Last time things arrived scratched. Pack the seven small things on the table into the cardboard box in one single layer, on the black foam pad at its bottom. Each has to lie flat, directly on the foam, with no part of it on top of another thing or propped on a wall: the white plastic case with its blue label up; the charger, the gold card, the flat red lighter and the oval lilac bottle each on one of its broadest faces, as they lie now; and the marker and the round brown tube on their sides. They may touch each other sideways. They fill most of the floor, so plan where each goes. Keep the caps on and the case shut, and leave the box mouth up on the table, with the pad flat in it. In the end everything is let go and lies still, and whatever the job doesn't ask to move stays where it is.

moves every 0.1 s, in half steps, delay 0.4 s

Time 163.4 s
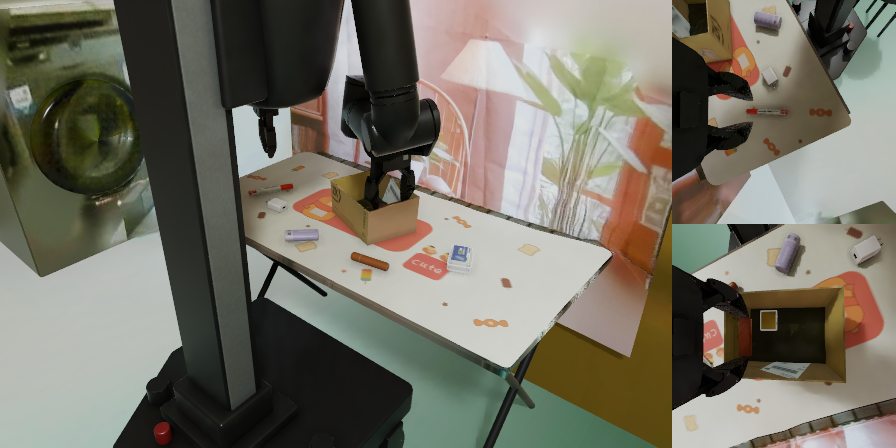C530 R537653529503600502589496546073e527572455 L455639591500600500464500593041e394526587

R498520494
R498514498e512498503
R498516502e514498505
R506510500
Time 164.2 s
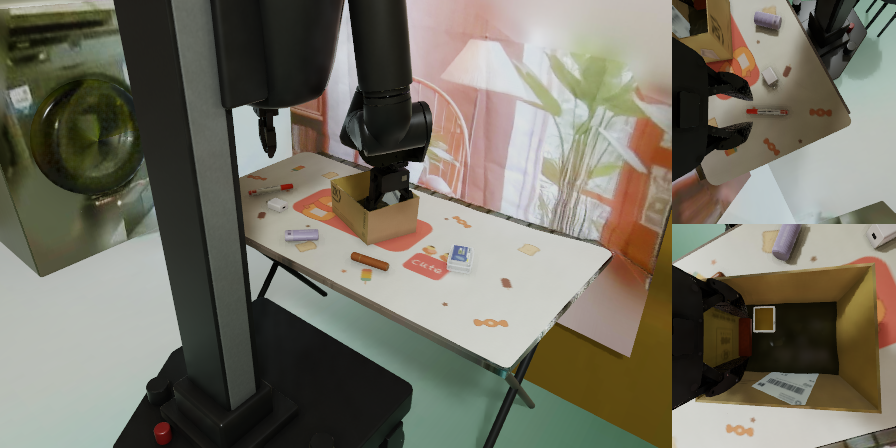C530 R537664528502600501589497545073e525572456 L455639591500600500464500593041e394526587

hold
hold
R502484502
R502470502
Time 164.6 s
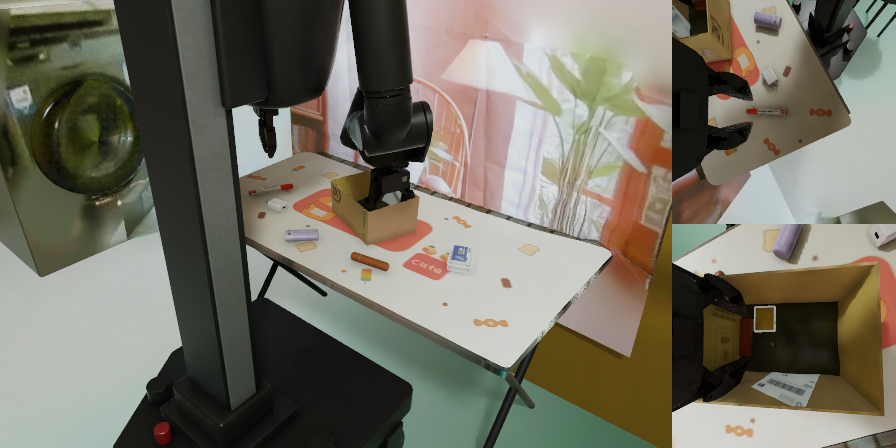C530 R537664527502600501589497546079e525572456 L455639591500600500464500593041e394526587

R504478504
R502494502
hold
hold
R500470502500498498500
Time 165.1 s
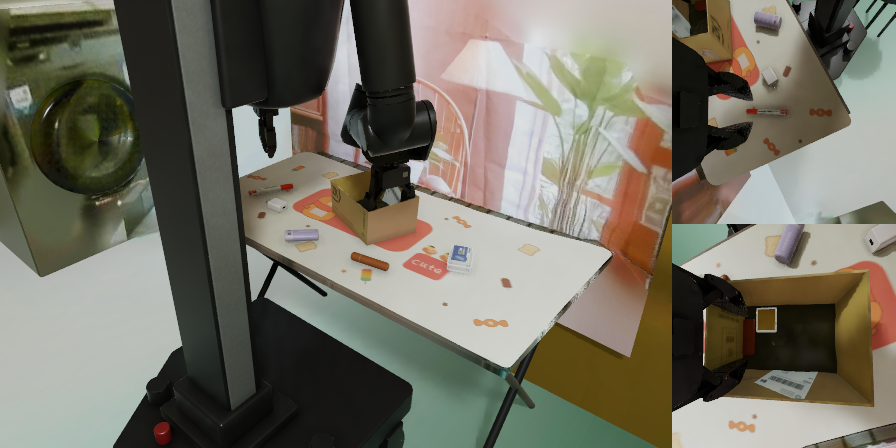C530 R537661528502600501589497546079e526572455 L455639591500600500464500593041e394526587

R498440502500494500500
R499442508502492500500
R512444501500484498500
R517438489500474500500
R521446492502476498500
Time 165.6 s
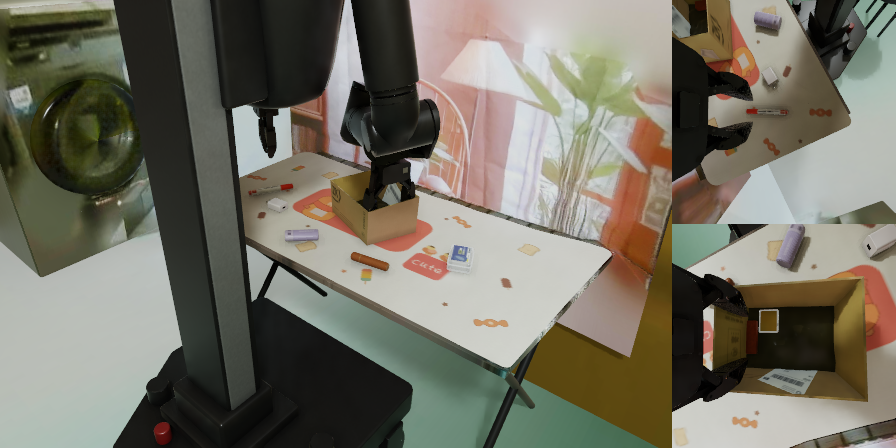C530 R537657527502600501588498547079e529571455 L455639591500600500464500593041e394526587

R532456480500474498505
R540460469500470500505
R540470473500478500500
R540484471500482500500
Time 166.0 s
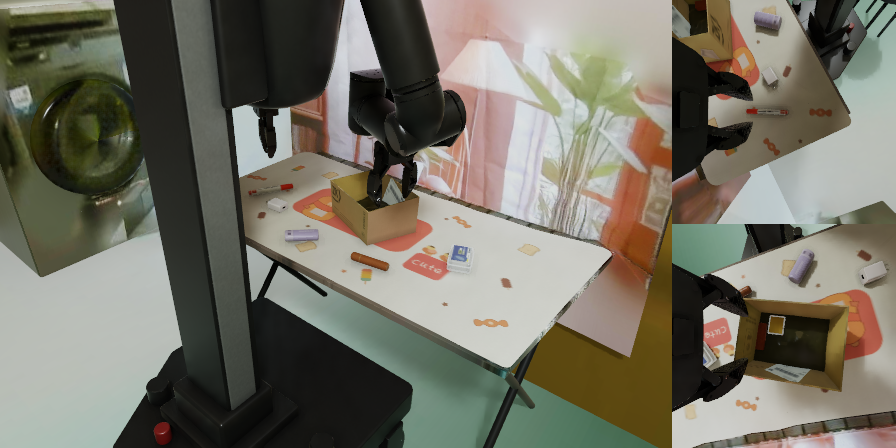C530 R539644526502600501580498559079e540568451 L455639591500600500464500593041e394526587

R547492459500480500500
R560494450500480500500
R558496452498480500505
R560498452498482500505
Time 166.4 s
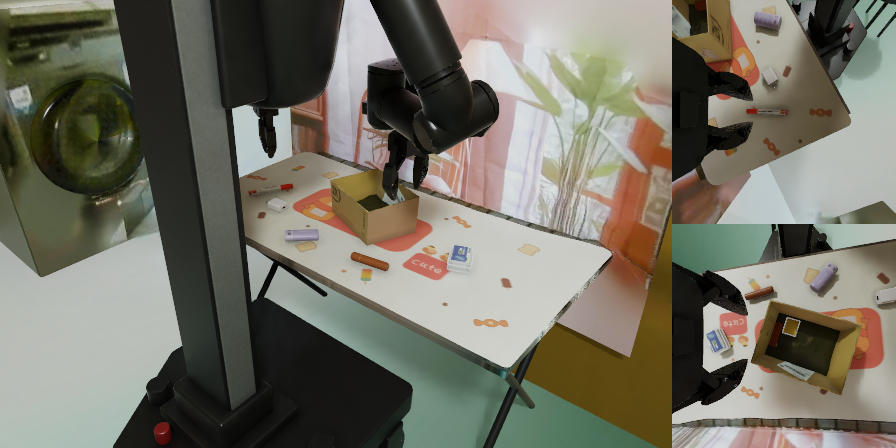C530 R546638520501600501568499574083e550563442 L455639591500600500464500593041e394526587

R558500452500482500500
R536500469500490500500
R532500472500488500500 L498530500
R534502471500482502500 L498558500
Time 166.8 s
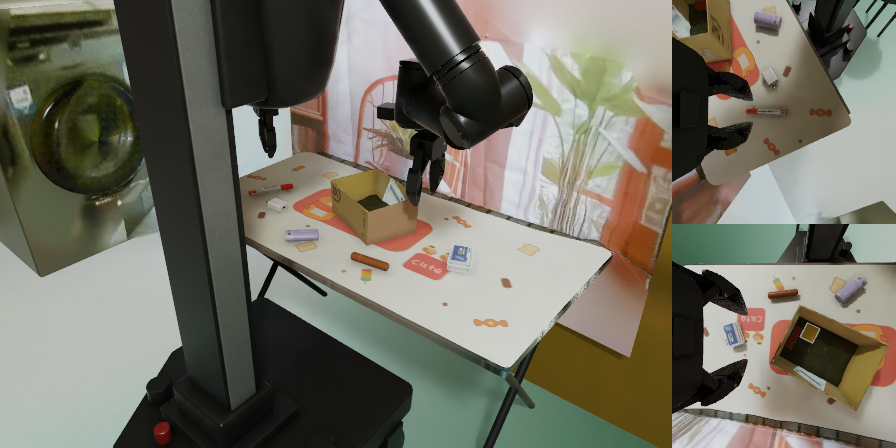C530 R558637511501600500555499583086e558556431 L455639591500600500464500593041e394526587

R545500463498484500500 L496566494
R536500471498486500500 L496554494
R530504474500488500500 L498544496
R526506478500490500500 L500536496
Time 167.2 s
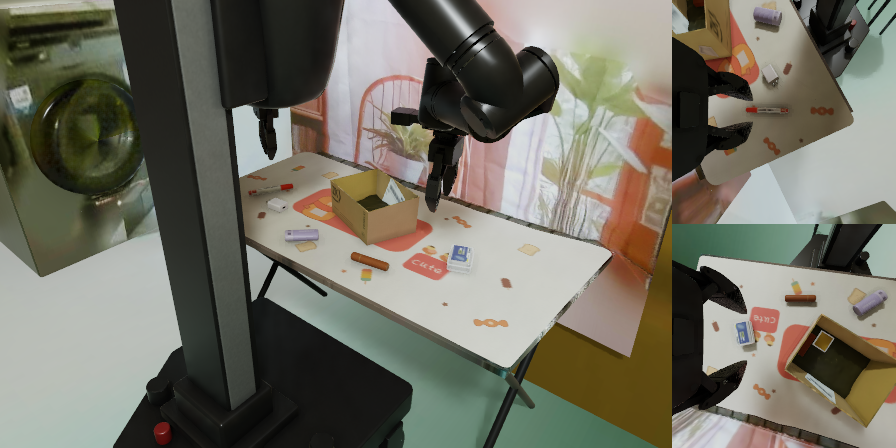C530 R566637504500600501545499589088e563548424 L454644592500600501464499593041e395528587

R522506480498492500500 L500528494
R517504485500494500500 L500522496
R515502489500496500500 L502520496
R513504489500496500500 L502518498
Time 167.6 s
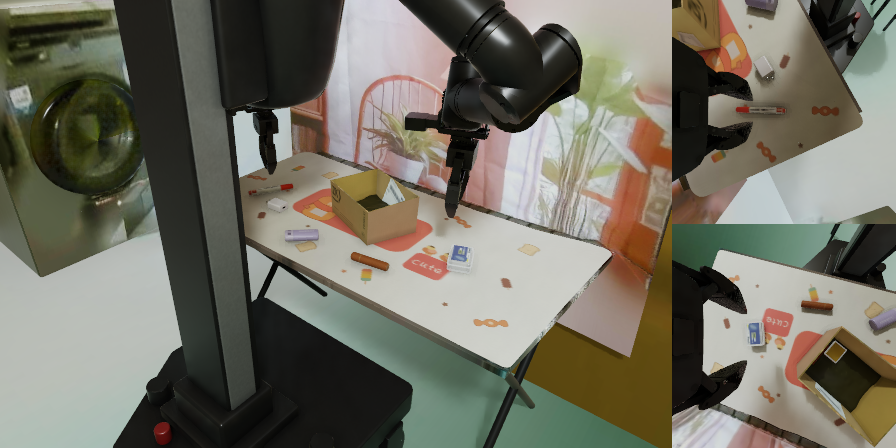C530 R571637500500600500537500593088e566542420 L454652591500600501464500593041e398532586

R511504491500496500500 L502516496
R511502489500496500500 L500516498
R511502491500496500500 L502516496
R507502492 L500510496
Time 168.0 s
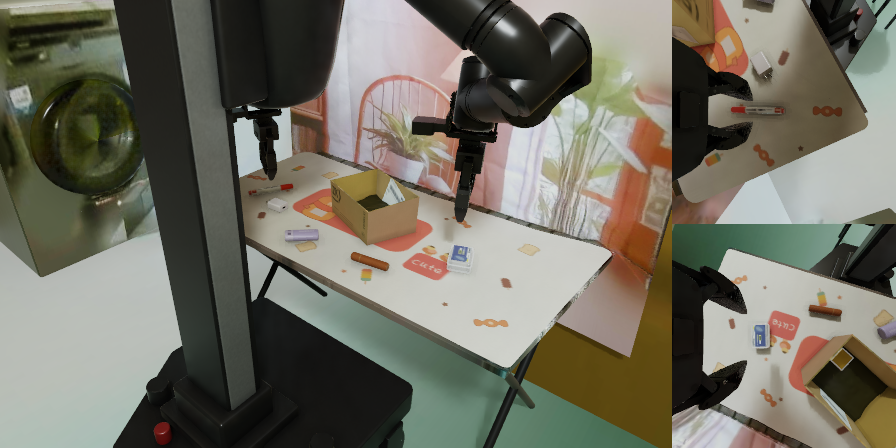C530 R575638497500600500532500595088e568539418 L454657591500600500464500593041e399534585

R502502498 L502504496
hold
hold
hold
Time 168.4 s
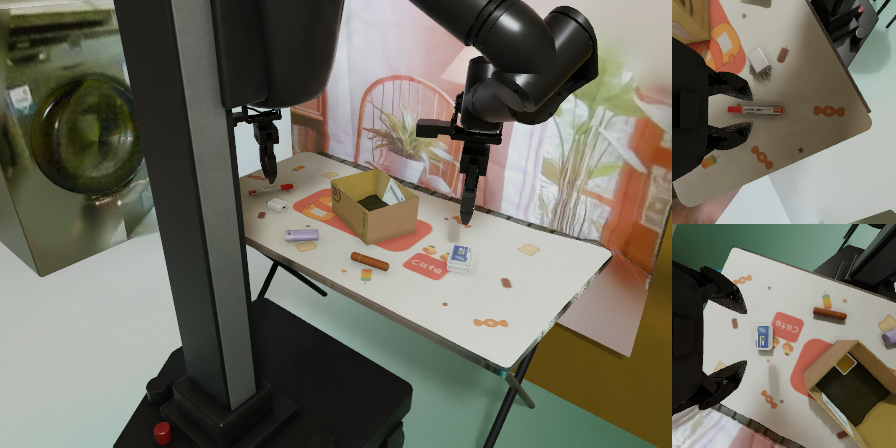C530 R577639495500600500530500596088e569538417 L454659591500600500463500593041e400536585

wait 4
L500518500503500492500
L502536498507502483500
L490536493503502490500
L491528489
L500514502502500500468
L500504500500500500468
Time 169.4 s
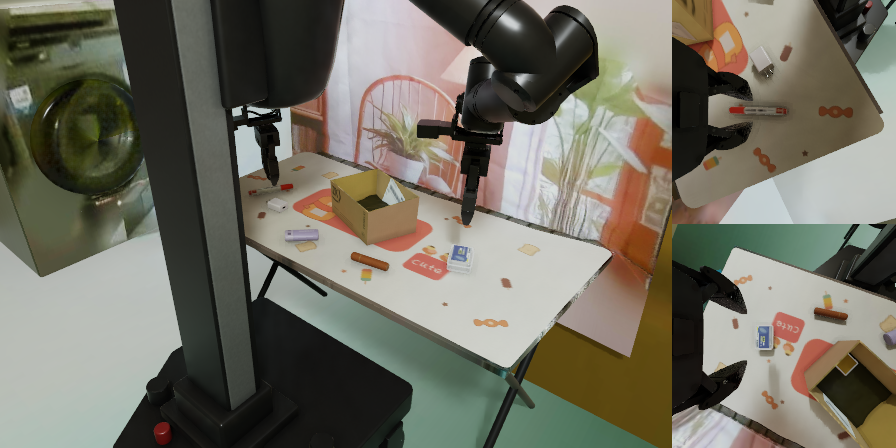C530 R577639495500600500530500596088e569538417 L455663592507600504464499593041e399536584

L500500500500500500476
L500500502500500500492
L500500502500500500495
L500500502500500500495
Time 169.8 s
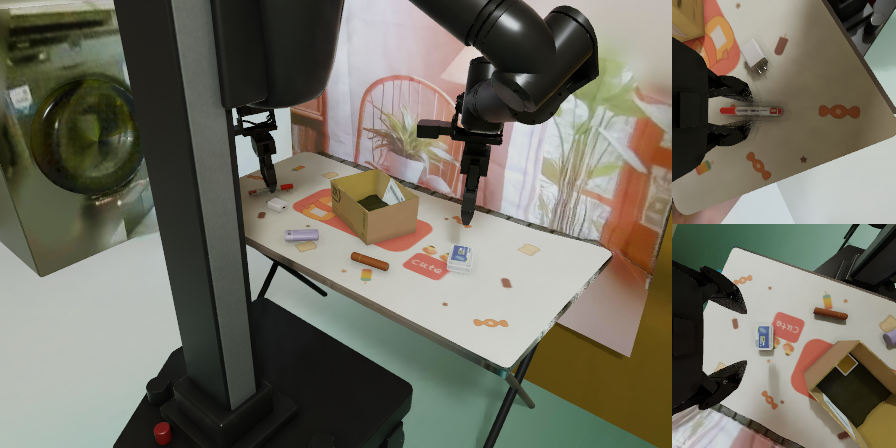C530 R577639495500600500530500596088e569538417 L454667591508600503464500593025e398538583

L500500500500500500495
L500474500502498500490
L498448500
L525424488510498503490
L552414480518498505490
L581416462516498503490
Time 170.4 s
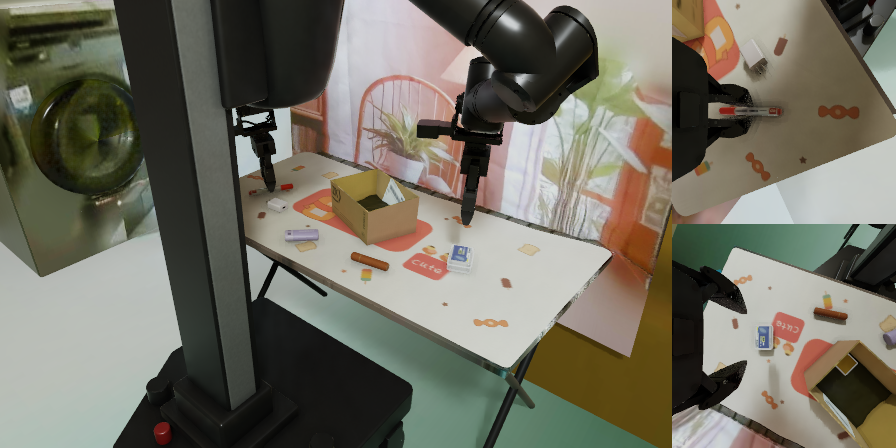C530 R577639495500600500530500596088e569538417 L454665591508600504464499593015e398537583

L585424462516498503490
L592430457514498501490
L594434457514498501490
L585454460514498501490
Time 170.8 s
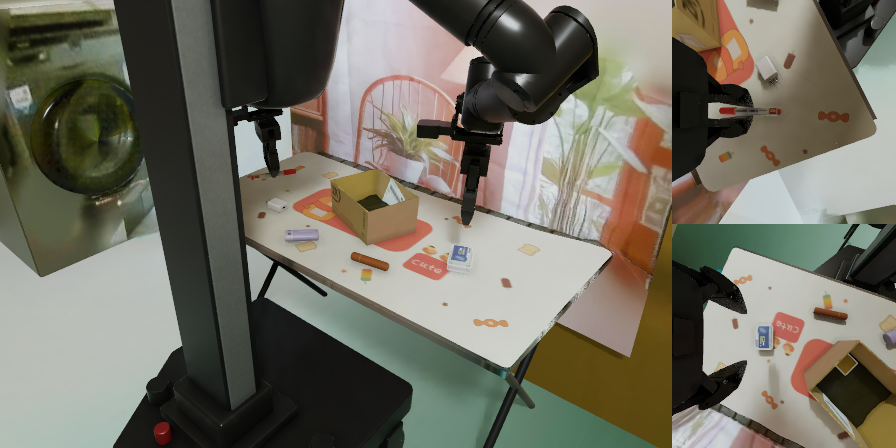C530 R577639495500600500530500596088e569538417 L461650588502599515461487591014e398535584

L577470464512500501490e561548483
L567476463510498503490
L542486475
L544494475504500500490
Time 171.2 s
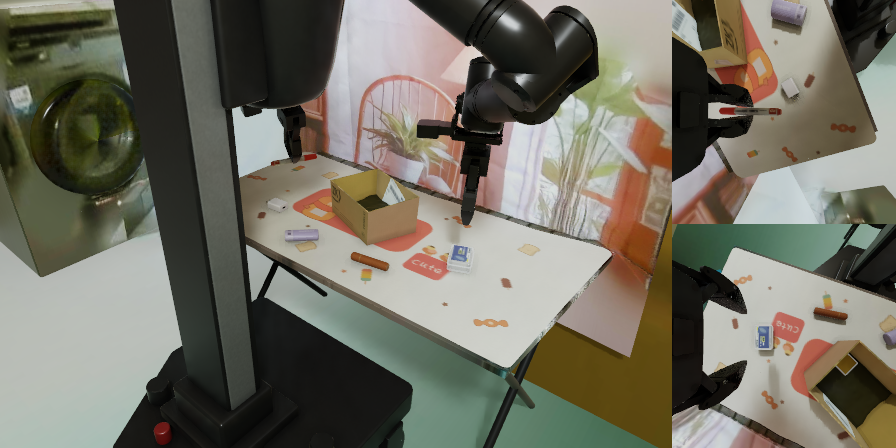C530 R577639495500600500530500596088e569538417 L478637581499596527459475588015e408542584

L554496476510498505490
L569496461510498503490
L544498475
L542500477504498500490e552502498
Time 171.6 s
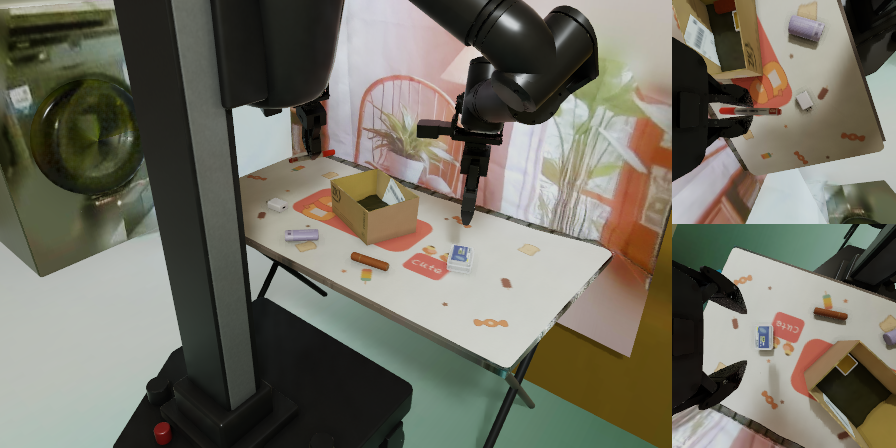C530 R577639495500600500530500596088e569538417 L488634576497594533459468586015e419549580

L554500476510496503490e573500491
L569498467512500503490
L542500475506502502490
L540502479504500502490
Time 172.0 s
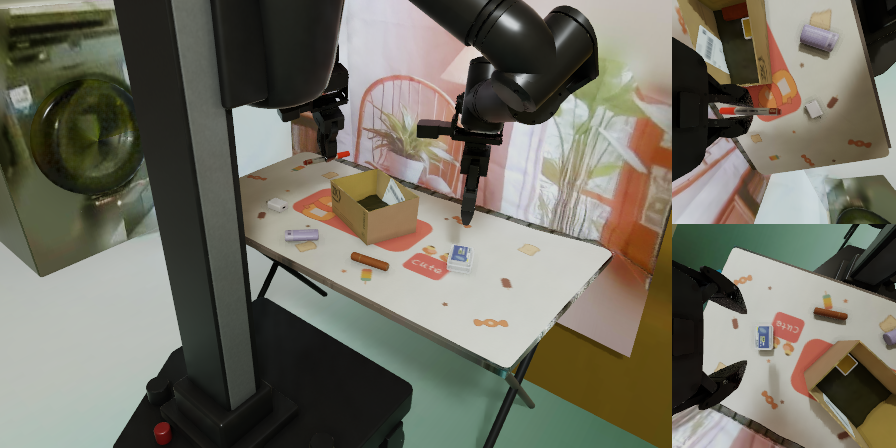C530 R577639495500600500530500596088e569538417 L498633571494592538457463583014e431553577

L546502479508498503490e563492487
L550500474506498500490e567486489
L539500483506500502490
L527502488
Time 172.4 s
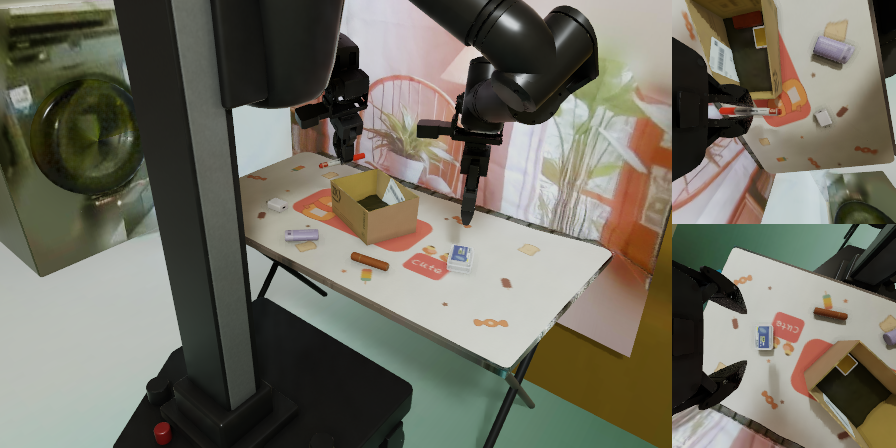C530 R577639495500600500530500596088e569538417 L508633566492590544458457580014e444554574

L519510491504500500490
L510516495e528486500
L506516494502500502490e528482504
L506510500506500502490
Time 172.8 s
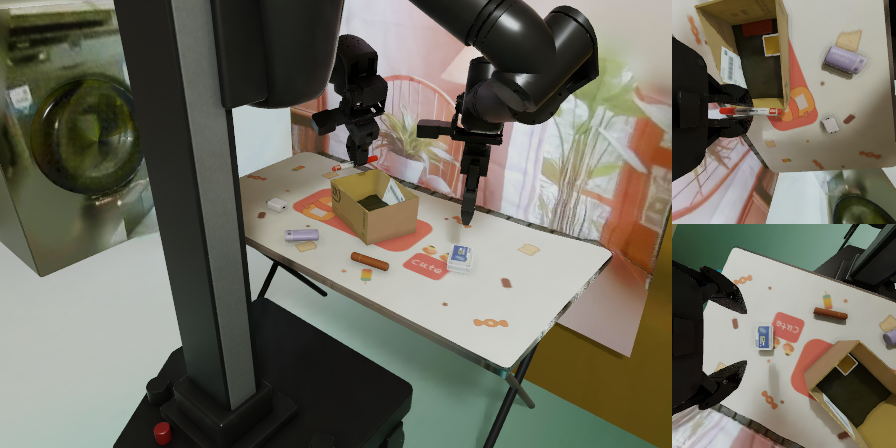C530 R577639495500600500530500596088e569538417 L517633562491588547458454578014e454552571

L506512496
L506514494
L506514496502500502490e520490498
L502510496e520486502
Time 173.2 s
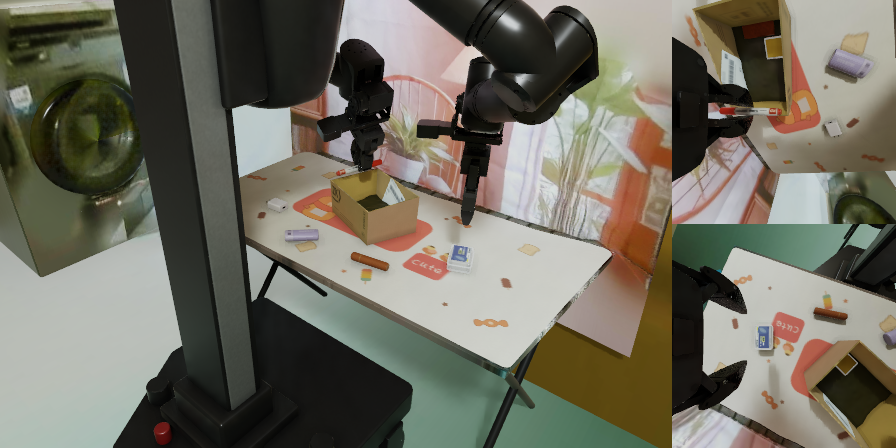C530 R577639495500600500530500596088e569538417 L519636561490586549458451576014e459551570

hold
hold
hold
hold
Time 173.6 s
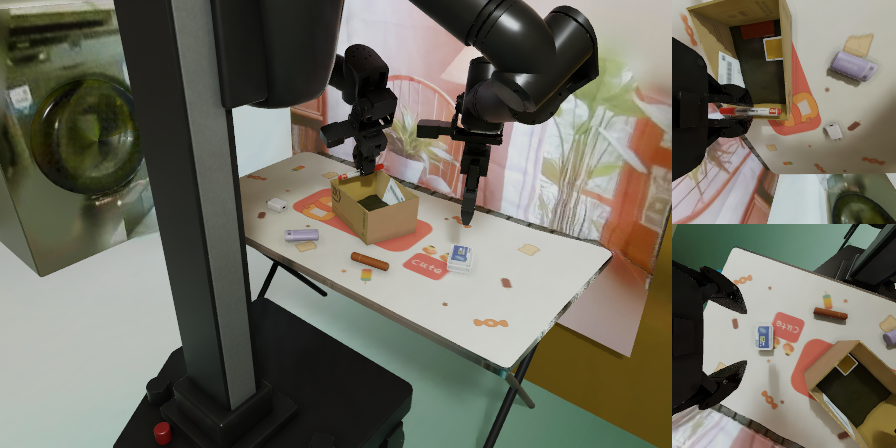C530 R577639495500600500530500596088e569538417 L520639560489586550458451576014e461550569

L498504498500500498490
L498508496502502496490
L494536500
L494562506
L491544507
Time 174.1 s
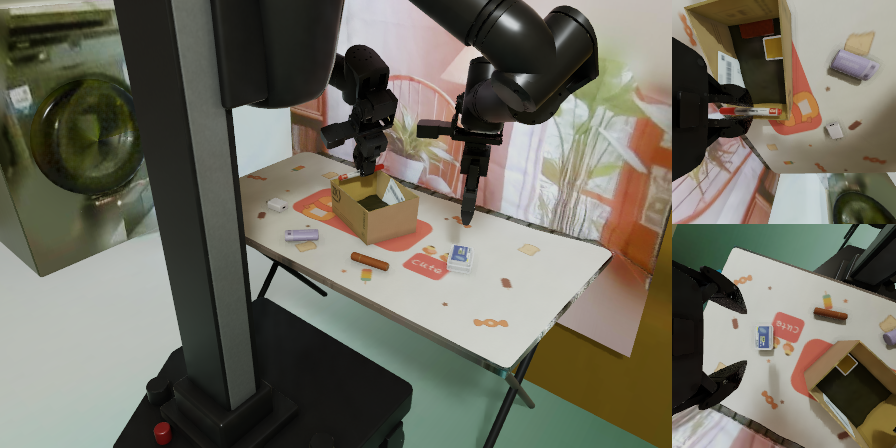C530 R577639495500600500530500596088e569538417 L520639560490586551458450576014e462550569

L493544508
L498554506
L491542507
L494534504
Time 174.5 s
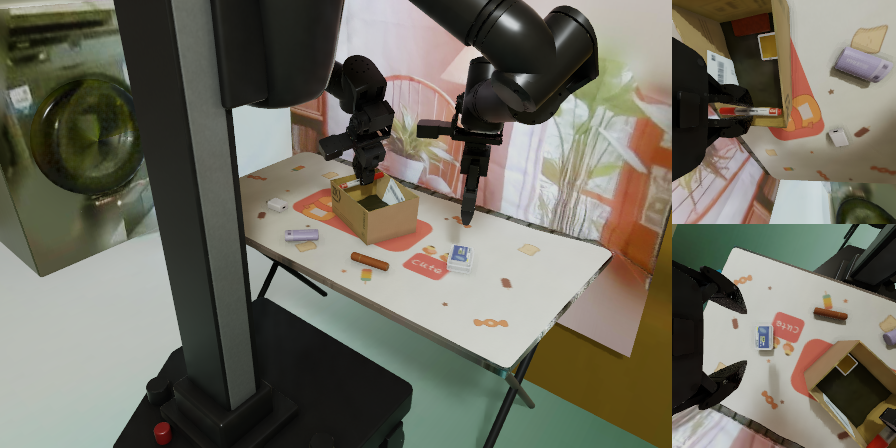C530 R577639495500600500530500596088e569538417 L519647561491585552458450576014e463551566

L498534504
L496532504
L496524502
L498520500
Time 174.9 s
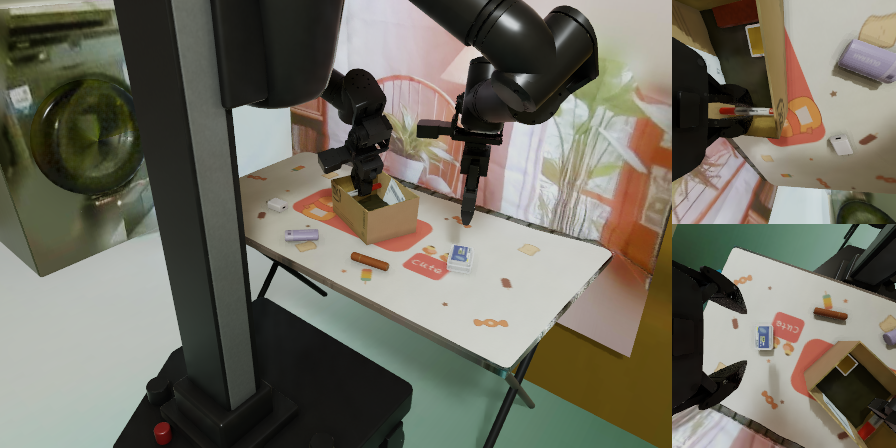C530 R577639495500600500530500596088e569538417 L519656562492585551458450576014e464553563

L498512500500502500514
L498504500500500500509
L498500500500500500506
hold
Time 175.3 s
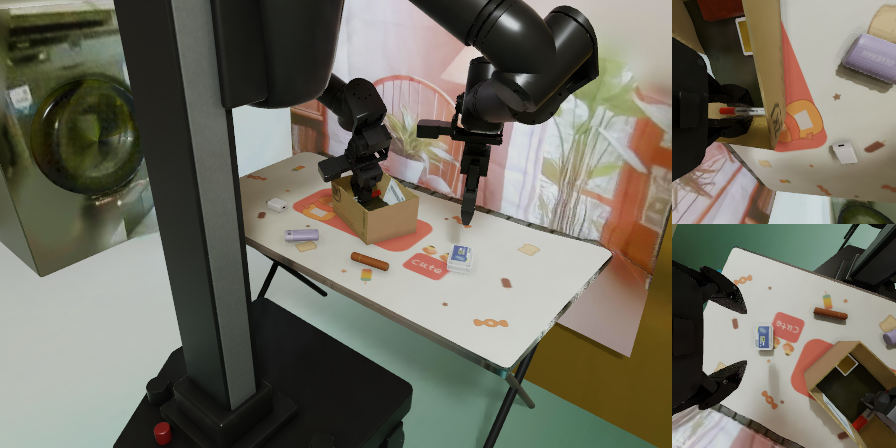C530 R577639495500600500530500596088e569538417 L519661563491585551458450576014e465554560

hold
hold
hold
L503486492
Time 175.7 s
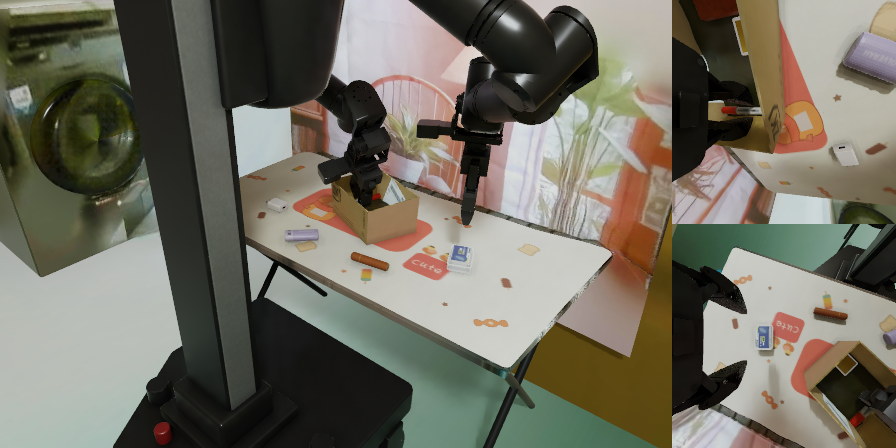C530 R577639495500600500530500596088e569538417 L519661563492585551458450576022e465554560

L505472484
L505480486
L504492496
hold
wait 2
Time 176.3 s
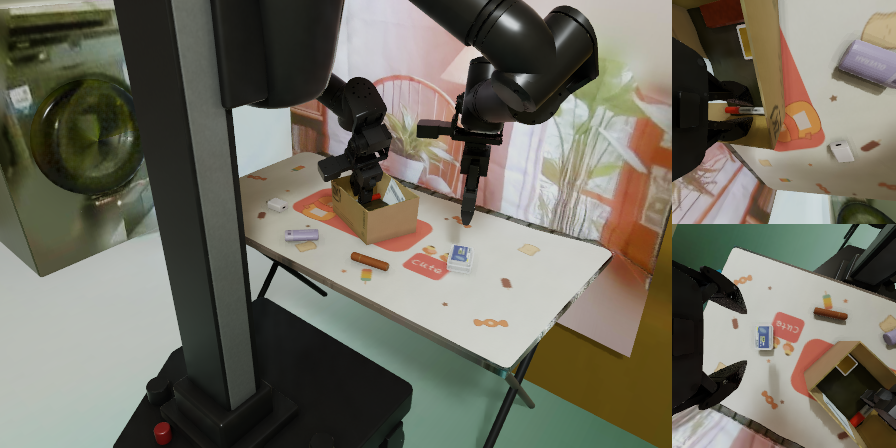C530 R577639495500600500530500596088e569538417 L519658561491585552458450576022e465554561

L500470500498502500500
L500440500498504502500
L506446502498506502500
L504448500492512503505
L496436502487520507505
L500438506489518507500
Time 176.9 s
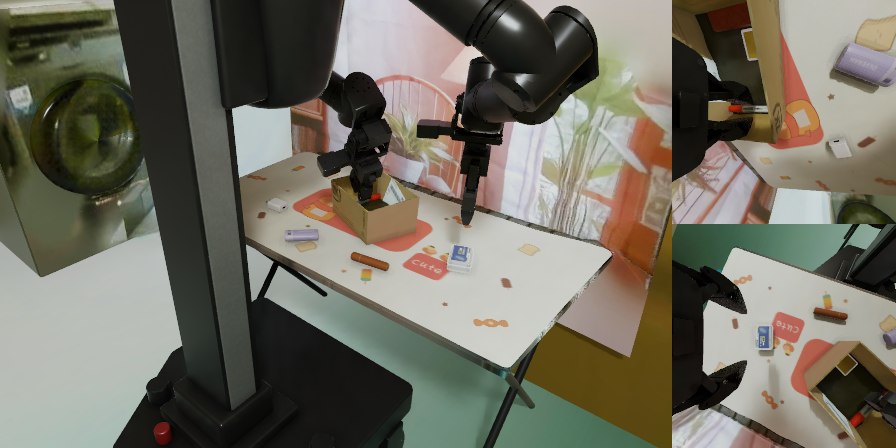C530 R577639495500600500530500596088e569538417 L519652561491586551459450577022e463552564

L485444509487522507505
L469444510483528509500
L479464512490516505500
L469478512492514503506e481466539
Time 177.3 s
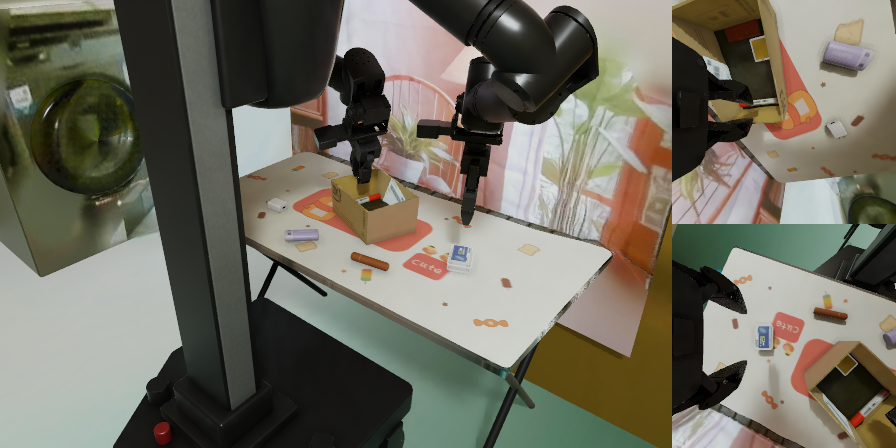C530 R577639495500600500530500596088e569538417 L518642560492588546469454583025e461548571

L443484508485524507505e466460548
L450486518492520505500
L449494516492516505506
L437500511487522507505
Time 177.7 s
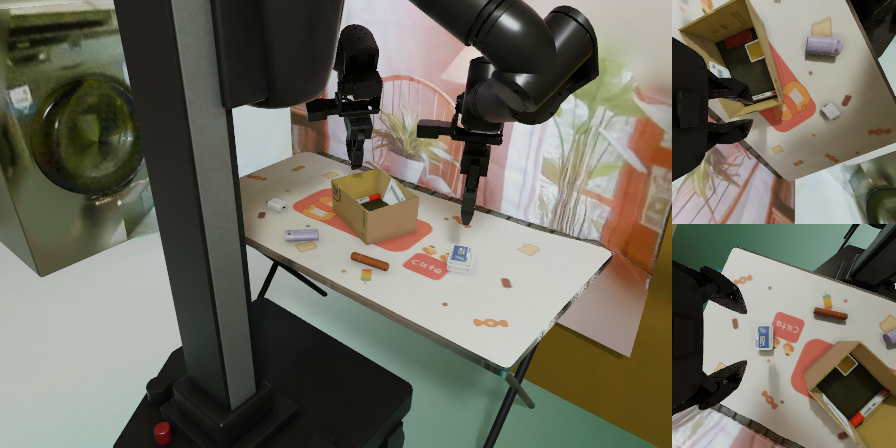C530 R577639495500600500530500596088e569538417 L512633561494593537485462591030e457541581

L439500517492520505500
L439500517492520503505
L433502515488522505500
L435502515490520505500
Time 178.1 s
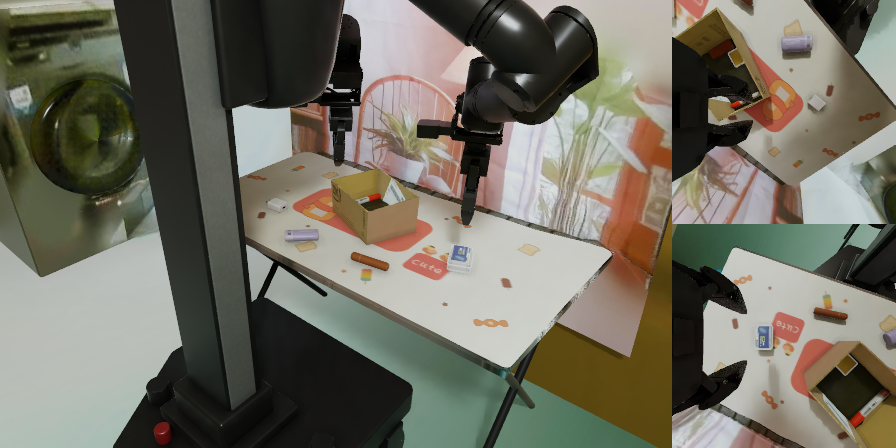C530 R577639495500600500530500596088e569538417 L501631564495595530501470595036e449535588

L437502515490520503505
L431504515488522503505
L431502517490520503500
R500524500 L431502515490520501506
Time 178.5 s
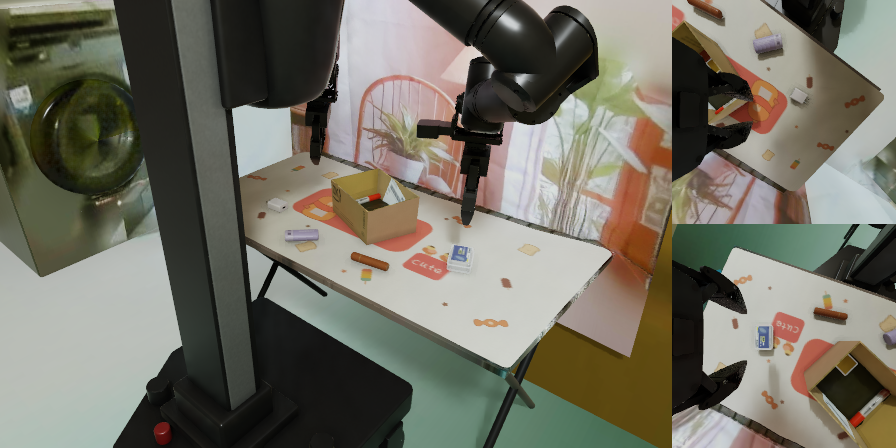C530 R577639495500600500530500596088e569538417 L488632567496597523516477596040e438532592

R500548498 L429504515488520501505
R498556496 L427504512490520503500
R502554500 L429504513492520503505
R502548502 L435504509490518501500e444456504
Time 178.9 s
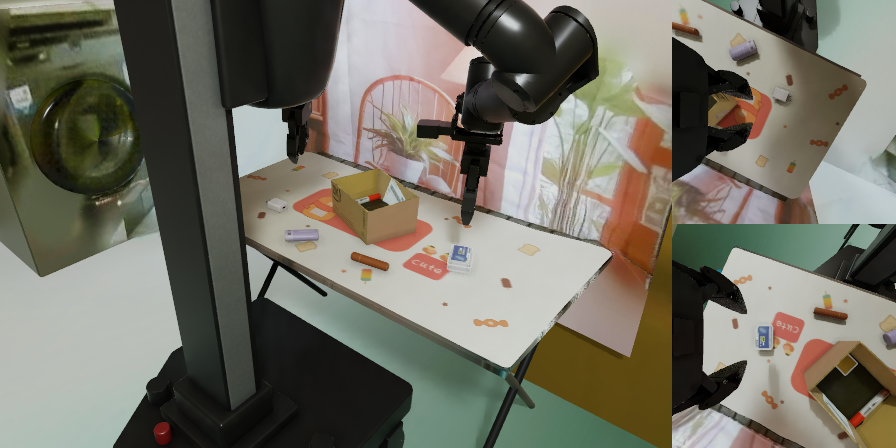C530 R577640495500600500530500595088e568539418 L475633570498599516532486594045e425528595

R502540500 L443504508492514501500e452458502
R502532500 L451504508496512502500
R502520500 L468504502496506502500
R502516500 L476508500496506502500
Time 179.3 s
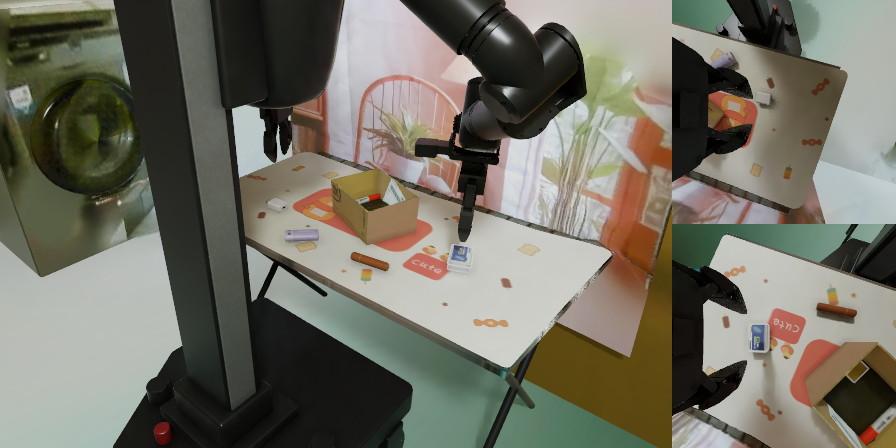C530 R577650495500600500530500595088e566543420 L463634573499600509544492590050e413523596

R504516502 L484512505496510500500
R502514502 L480512502494510500500
R502512502 L480510500496508502500
R502512502 L482510501498506502500
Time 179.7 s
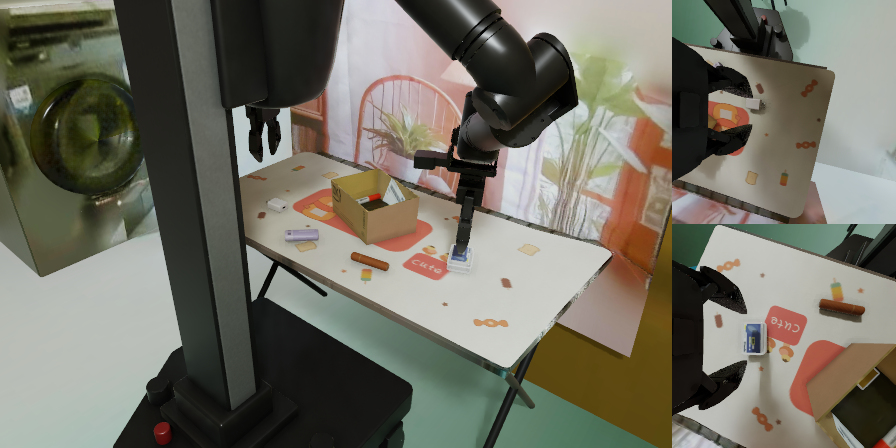C530 R577657495500600500530500595088e564546422 L455635574499600505551496586052e405516596

R502512502 L488510501496506500500
R502510502 L486510503496506500500
R504508502 L486510505498506502500
R504504502 L490506503
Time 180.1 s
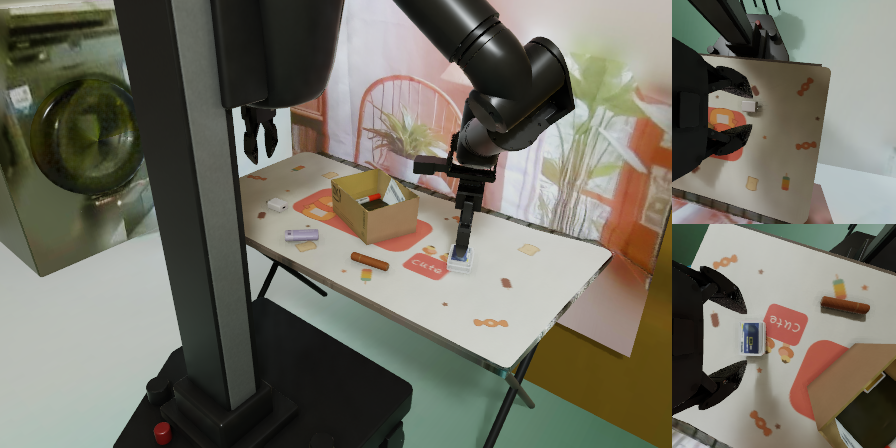C530 R576660495500600500530500595088e564547423 L452637575500600502556498583052e403515595

L496502504
hold
hold
hold
